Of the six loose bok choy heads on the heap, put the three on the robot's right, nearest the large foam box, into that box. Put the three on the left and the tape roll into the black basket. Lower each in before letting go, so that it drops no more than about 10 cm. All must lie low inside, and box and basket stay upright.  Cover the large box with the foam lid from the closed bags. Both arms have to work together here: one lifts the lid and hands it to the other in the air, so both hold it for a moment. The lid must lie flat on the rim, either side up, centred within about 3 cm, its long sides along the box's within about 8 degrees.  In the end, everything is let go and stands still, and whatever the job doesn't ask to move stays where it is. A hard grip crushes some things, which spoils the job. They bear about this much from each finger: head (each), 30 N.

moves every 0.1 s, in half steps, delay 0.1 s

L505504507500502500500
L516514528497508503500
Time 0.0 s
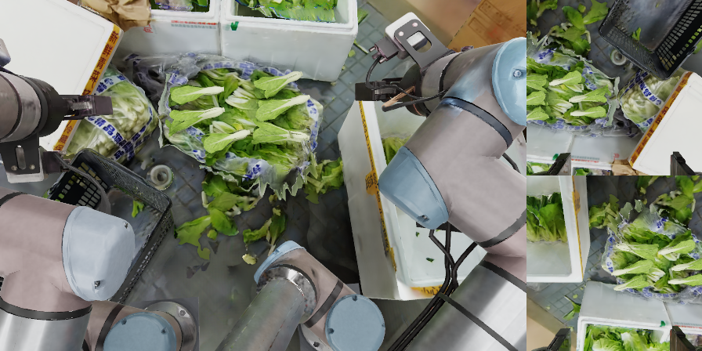C572 R555636331495587550400500490088 L426638319496589546400500490088

L533534563492520507500
L558560601488532510500
L582590639485546513500
L606622669481558514500
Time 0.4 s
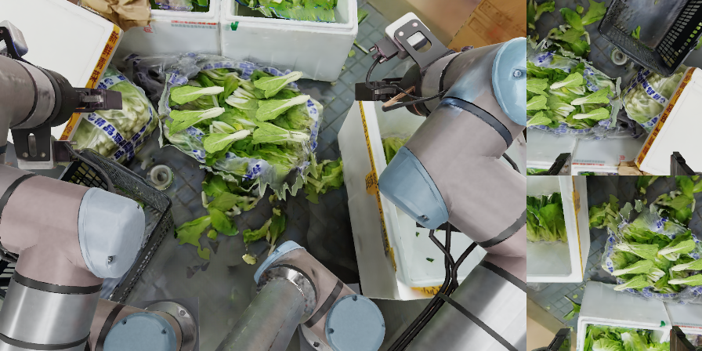C572 R555636331495587550400500490088 L431643327497590543400497499088

L628660692478570516500
L606634652483556513500
L619666657481562514500
L632698656479570514500
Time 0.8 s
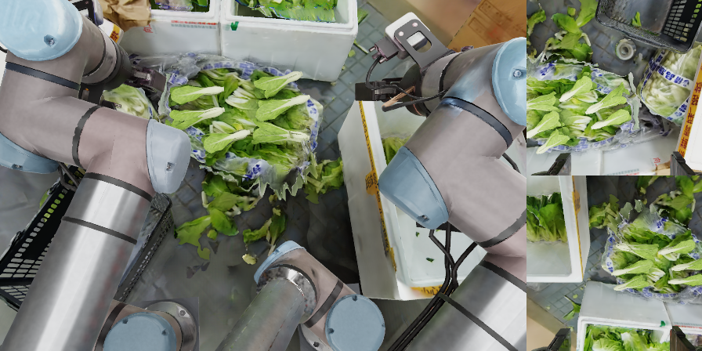C572 R555636331495587550400500490088 L444660348502593536404492525088

L606666622483556511500
L623704623481566512500
L632740617479572512500
L607698589484558509500
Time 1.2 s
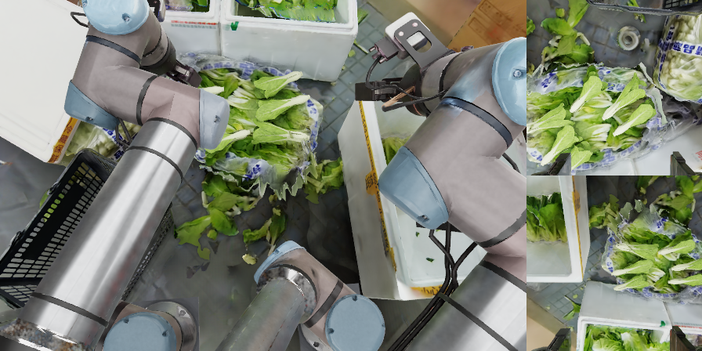C572 R555636331495587550400500490088 L458682364505596527414490550088

L617734583482564508500
L586674556489548506500
L596710550487554505500
L600738538485560505500
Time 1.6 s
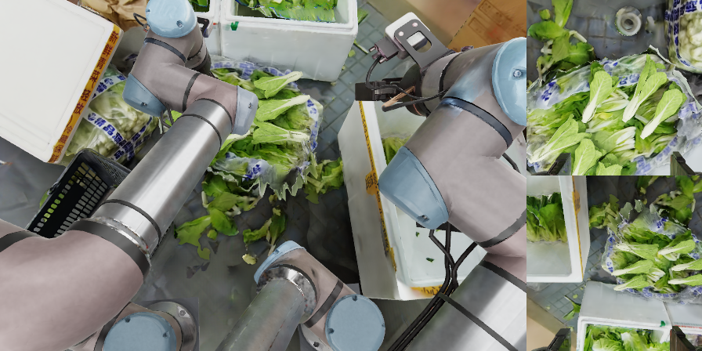C572 R555636331495587550400500490088 L471707373507598519429492570088

L582696528487550503500
L582716516485554503500
L577716505487552503500
L573716495487552503500
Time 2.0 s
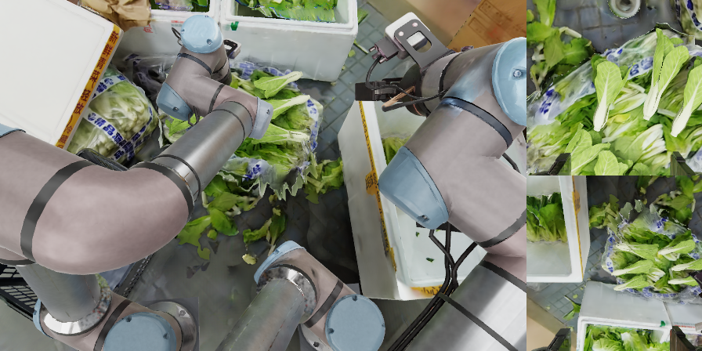C572 R555636331495587550400500490088 L481733377509599511447496585088

L562696489487546501500
L548652486492536500500
L531602488494524501500
L518560492496514499500
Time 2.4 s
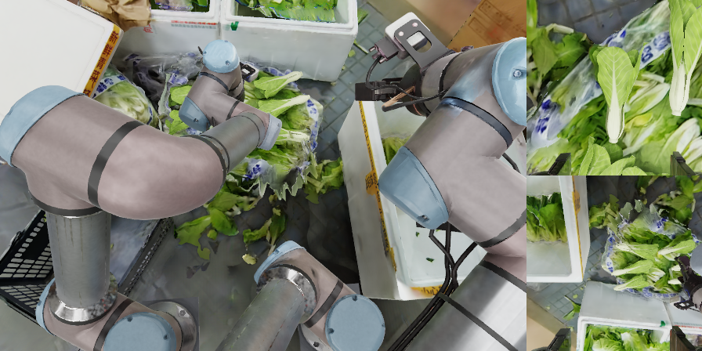C572 R555636331495587550400500490088 L488755375510599505463499593088

L511532496498508500500
L506514499
L504506501
hold
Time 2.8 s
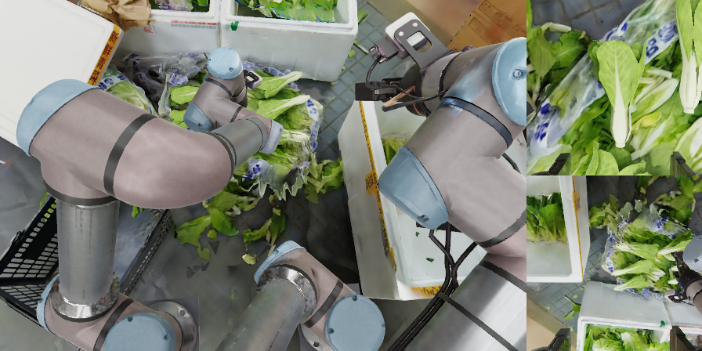C572 R555636331495587550400500490088 L489759375510599503466500594088

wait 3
R502502502
R505506507500504502500
R509512516497508505500
R514524528494514511500
R520534539493520515500
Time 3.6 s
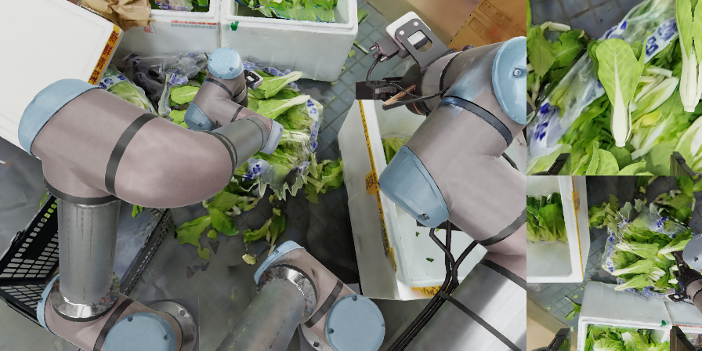C572 R555637332495587549400499492088 L490759375510599503466500594088

R526546551490526518500
R529558562487532522500
R531572572484538525500
R532586581482542527500
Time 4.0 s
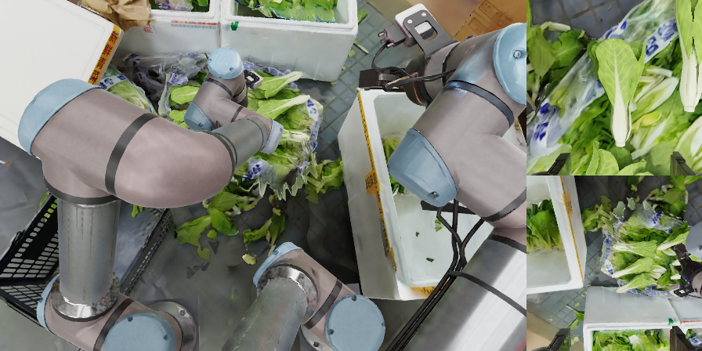C572 R558642339493588546401491504088 L490759375510599503466500594088

R530598588481548529500
R529612594479552530500
R523626599477556530500
R519640600475560531500
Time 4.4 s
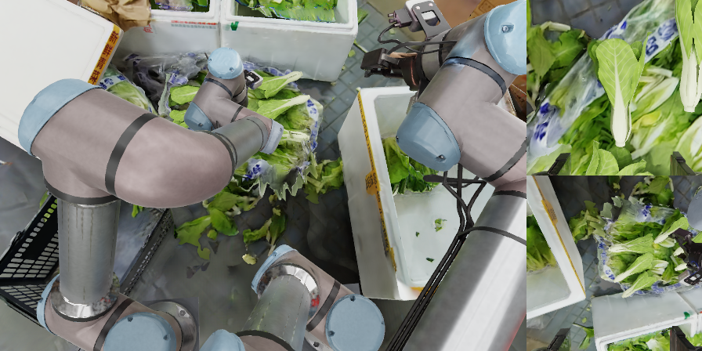C572 R562654349491591540405480524088 L490759375510599503466500594088

R513654601473562531500
R505668599471566529500
R497680598469568528500
R488690592470570526500
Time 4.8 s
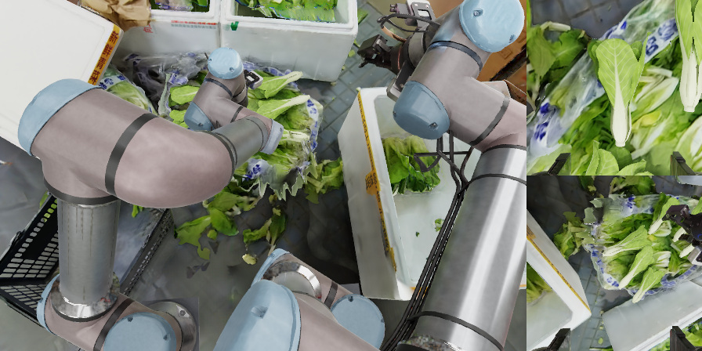C572 R564672362489594533418473551088 L490759375510599503466500594088

R479698586468570524500
R471704576469570522500
R465708566468570517500
R459710557468570516500
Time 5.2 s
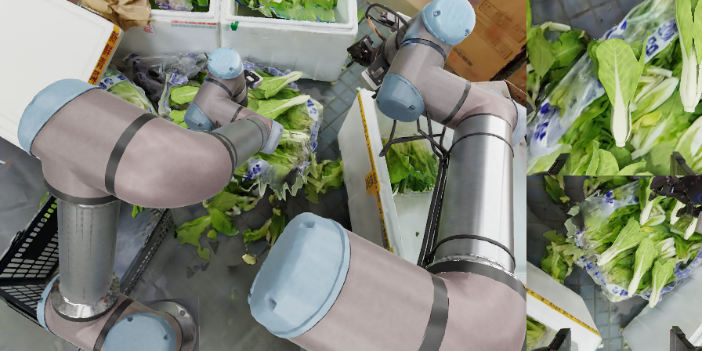C572 R561696372487596524439474575088 L490759375510599503466500594088

R453710545468568514500
R450708534471568510500
R445702525472564508500
R446694515474562507500
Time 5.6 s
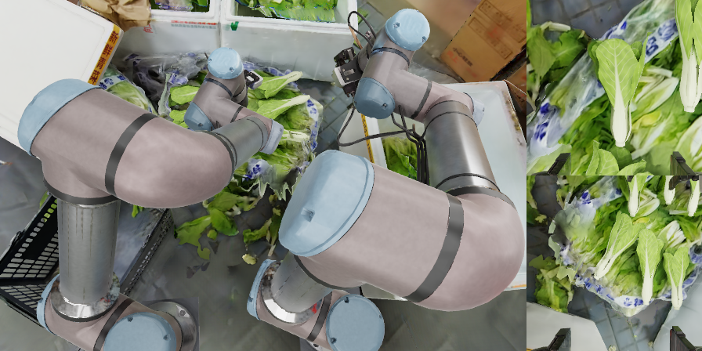C572 R556720377488598515465482592088 L489759375510599503466500594088

R445684506474558505500
R447672499477554503500
R449658491479550502500
R454642488482544500500
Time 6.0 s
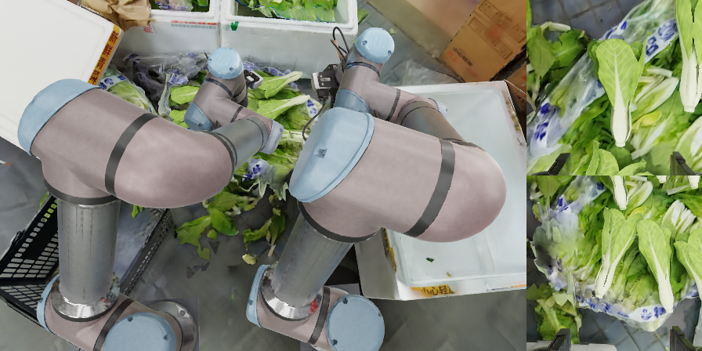C572 R549742378488599507488491599088 L489759375510599503466500594088

R458624485484540499500
R465606484486532499500
R470584485488526499500
R478560489492518500500
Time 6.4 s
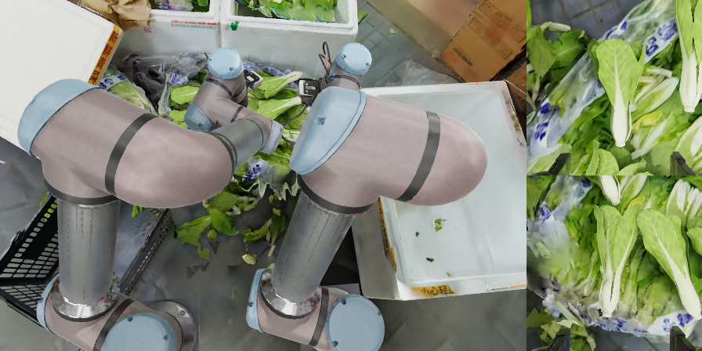C572 R545756377489599503504498600088 L489759375510599503466500594088

R485540493494512499500
R493522496496506499500
R497512497
R498506498
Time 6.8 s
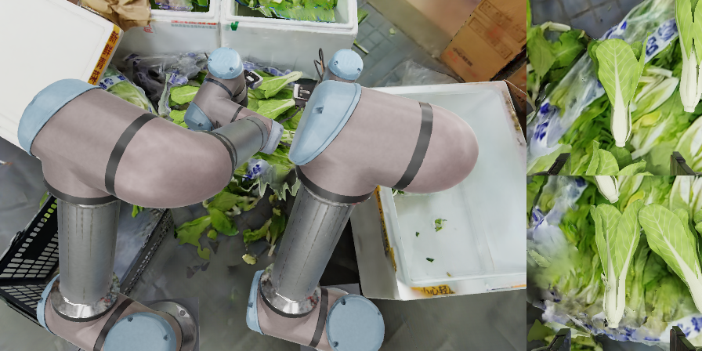C572 R543761376490599501508500600088 L489759375510599503466500594088

hold
hold
hold
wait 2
R491508502500500500462 L492510498500500500463
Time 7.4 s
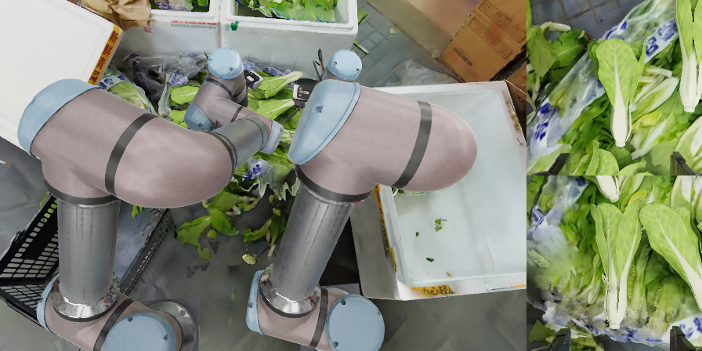C572 R543761376490599500509500600088 L489759375510599503466500594088

R481516502500502500462 L485520495500500500463
R473522502500502500462 L477528493500498500463
R467526503 L472536490
R465530503502502500479 L470538489500498500470
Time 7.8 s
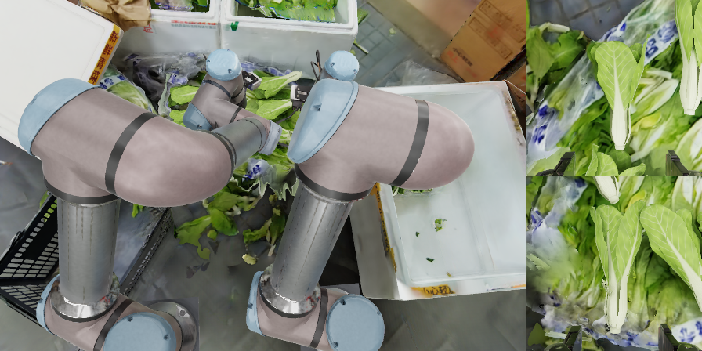C572 R541763376490599500509501600055 L488761375510599504466500594067

R463530502502502500495 L470540489500500500484
R469526501 L473536492
R469530499 L477538493
R471534500 L479540493
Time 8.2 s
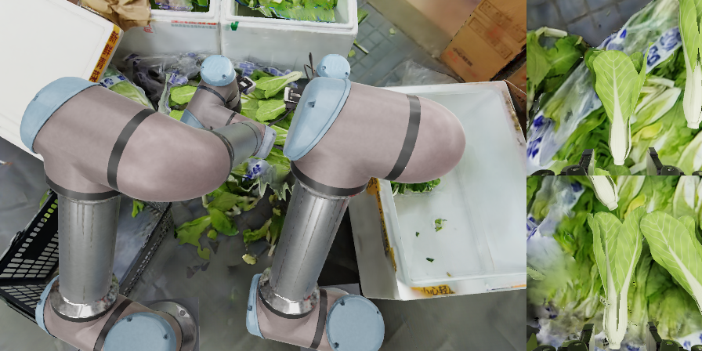C572 R537766376490599501510500600050 L484765374510599504466500594050

R471538500 L481544494
R471540500 L481546494
R473540502500502500500 L481548492
R473540502 L483548492500498500500
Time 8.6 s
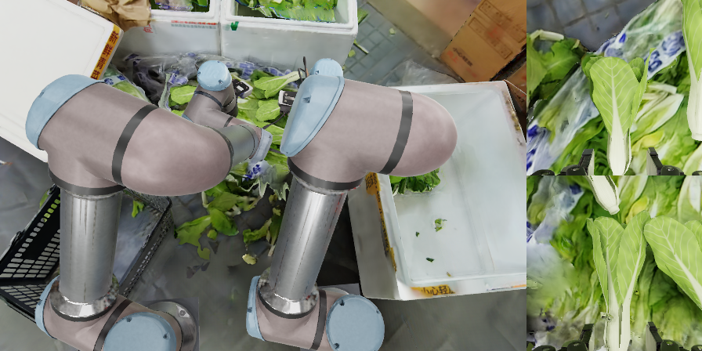C572 R533771376490599501510500600050 L482770373510599504466500594050

R477534503 L485542493
R481536502 L491542496
R485538501 L495544497
R489542502 L497548497
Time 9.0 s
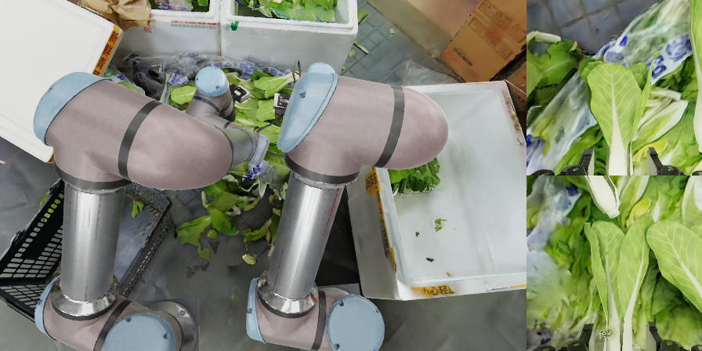C572 R531775376490599501511500599050 L481775373510599504465500594050

R491546502500502500500 L498550500
R491548502 L500552500
R492548500 L500552502
R494542501 L502544500
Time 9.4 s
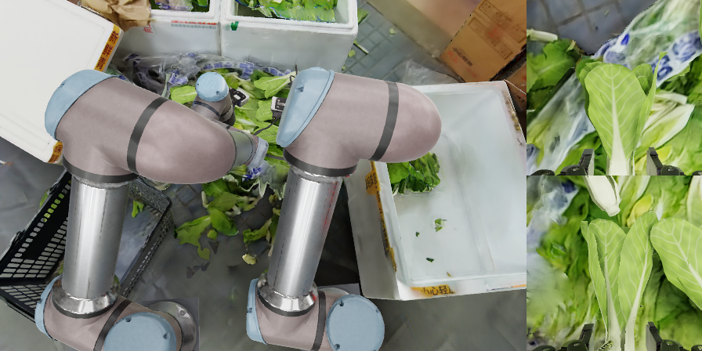C572 R530781376490599501511500599050 L480781372510599504465500594050

R494540501 L502542500
R494540501 L502542500
R496532501500502500477 L502534500498498500477
R498522502500502500477 L502524500498498500477
